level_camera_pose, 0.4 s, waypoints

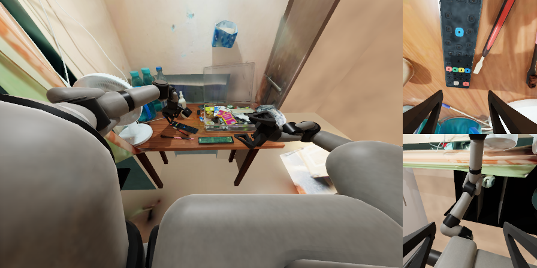R 147 257 298, -95 -30 -4, -30 95 -1, 89. L -169 406 546, -15 99 8, -38 2 -93, 59. Base. Camera 461, 0 70 72, 100 0 0
R537564324405470496470595499089 L458601387485599508462502407059 B500500500

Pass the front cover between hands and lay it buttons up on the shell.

R537564325404471496471596499089 L456607392481598508456499410062
